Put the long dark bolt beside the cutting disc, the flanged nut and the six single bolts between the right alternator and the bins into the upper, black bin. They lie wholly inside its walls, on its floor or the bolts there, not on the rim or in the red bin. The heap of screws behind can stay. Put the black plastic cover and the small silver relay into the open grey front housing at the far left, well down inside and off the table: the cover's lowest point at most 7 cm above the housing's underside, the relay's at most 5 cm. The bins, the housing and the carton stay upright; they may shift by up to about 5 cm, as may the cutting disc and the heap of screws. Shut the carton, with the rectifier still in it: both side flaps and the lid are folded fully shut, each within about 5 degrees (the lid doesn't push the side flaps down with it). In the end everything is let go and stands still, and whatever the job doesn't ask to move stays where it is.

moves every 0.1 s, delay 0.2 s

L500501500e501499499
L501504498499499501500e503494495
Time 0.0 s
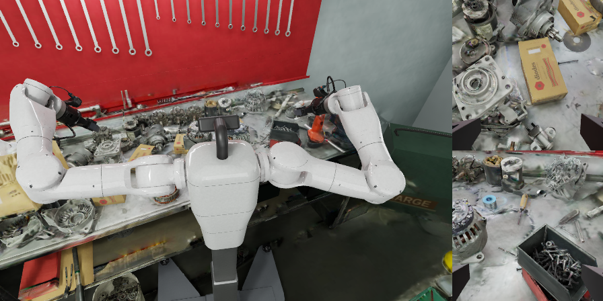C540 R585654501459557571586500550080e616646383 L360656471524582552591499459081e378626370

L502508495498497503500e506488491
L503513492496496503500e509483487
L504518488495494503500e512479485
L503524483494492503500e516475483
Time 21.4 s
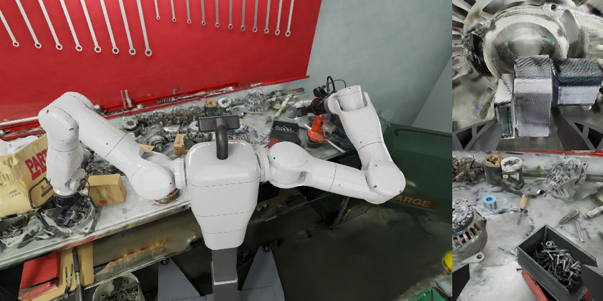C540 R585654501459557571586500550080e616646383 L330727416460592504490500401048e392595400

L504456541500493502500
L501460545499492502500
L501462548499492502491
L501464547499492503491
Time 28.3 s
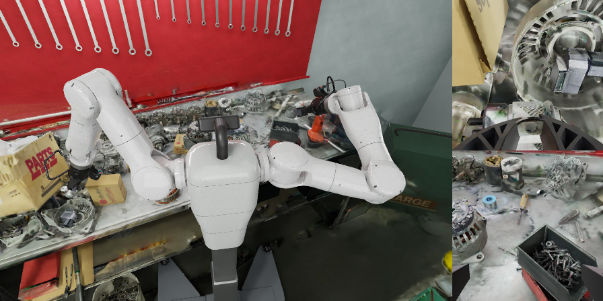C540 R585654501459557571586500550080e616646383 L342705426454589500501500400023e412580404

L516514481502501494490e495501492
L506506493e498501497
L502502499
hold
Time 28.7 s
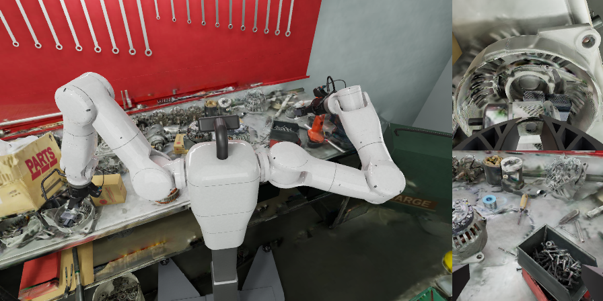C540 R585654501459557571586500550080e616646383 L349713414462593504497503400023e409581400

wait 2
L501507501
L501513501
L501515501501501500490
L500515501
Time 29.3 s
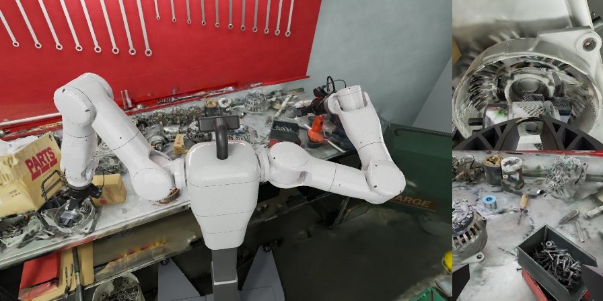C540 R585654501459557571586500550080e616646383 L349714414462593504497503400023e409581399

L501516499
L501516499
L500514500
L500511500
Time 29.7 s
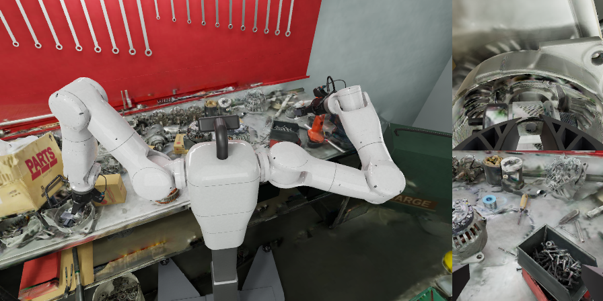C540 R585654501459557571586500550080e616646383 L349720414462592505497504400023e403585400

L500508500
L500505500499500500514
L501503500499500499514
L500501500500500499510
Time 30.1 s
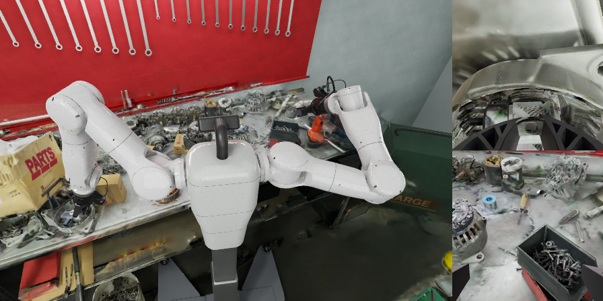C540 R585654501459557571586500550080e616646383 L349724415462592505496504400024e400588401

hold
L502490499
L504480499
L503464499
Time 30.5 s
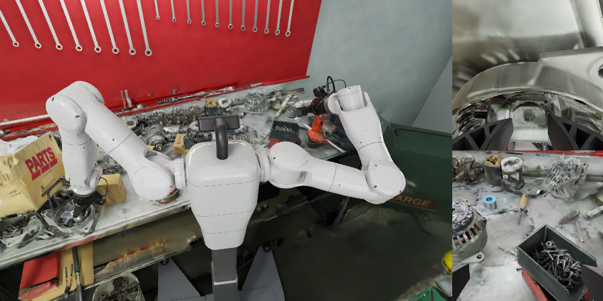C540 R585654501459557571586500550080e616646383 L350724414463593505496504400035e401587401

L503454499
L499447501500500502505
L498447501500500502505
L497467501
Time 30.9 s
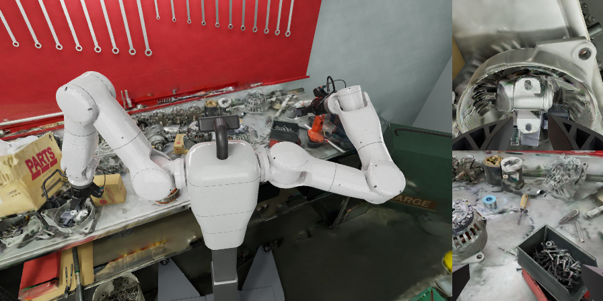C540 R585654501459557571586500550080e616646383 L352712414464593505496504400035e411580399

L497488501
hold
hold
hold
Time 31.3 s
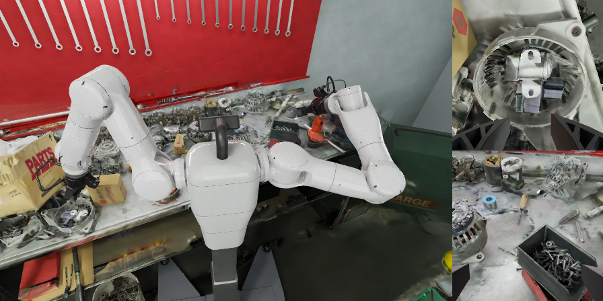C540 R585654501459557571586500550080e616646383 L351699414463593505496504400039e422574396

R498501502e501500503
R493503508500496501500e503501511
R485507515499492501500e505502523
R479511522498489501500e506502534
R470514527498485500500e505500544
R464518529497483498500e503497552
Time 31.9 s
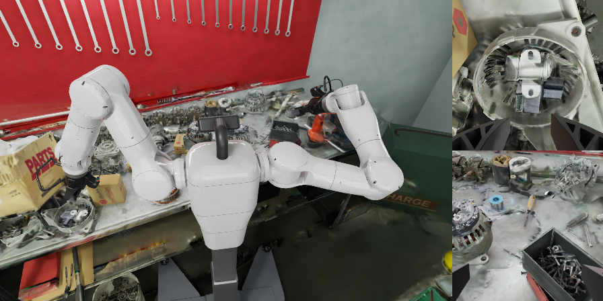C540 R583655504455557569584501555080e617646387 L351699414463593505496504400039e423574396

R460522529495481496500e499493558
R458524528494479492500e494488562
R458527526494478488500e488483563
R461527522494478485500e482479561
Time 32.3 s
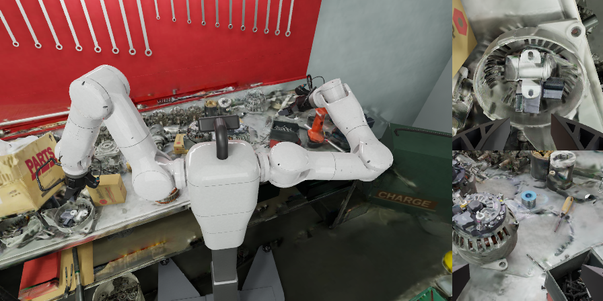C540 R569663515442561553568501573080e619645407 L351699414463593505496504400039e423574396

R469527518493480482500e476473557
R479523515493482479500e471470552
R490517513493484476500e467468546
R499510512494486475500e465468539
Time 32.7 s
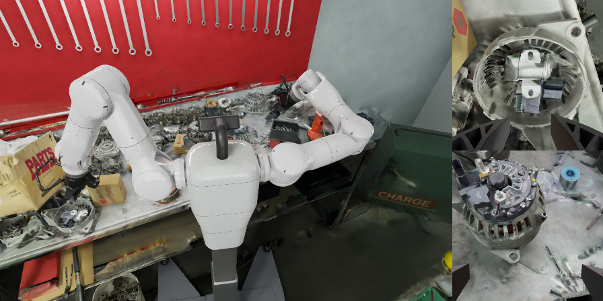C540 R553675525446580525539497592080e610635434 L351699414463593505496504400039e423574396

R505503512496489476500e466469531
R510496510497492478500e468472523
R512492508498494481500e473476516
R510491507499496485500e479483511
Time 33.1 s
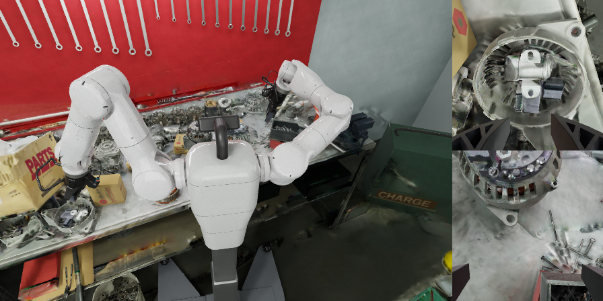C540 R554679529473596510519495598080e597624449 L351699414463593505496504400039e423574396

R506494504499498491500e487490506
R502497502500499497500e494496502
hold
hold
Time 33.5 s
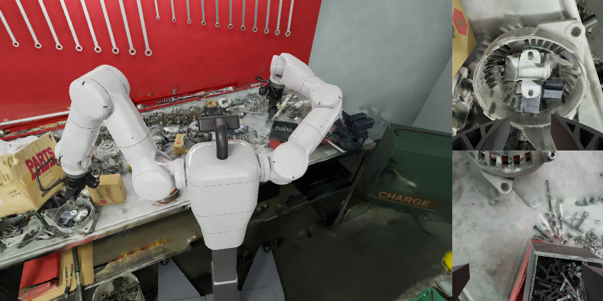C540 R557677531490599507513494599080e590617453 L351699414463593505496504400039e423574396

hold
hold
R501505498500496497460
R503511495501493495460
R504519492502488493474
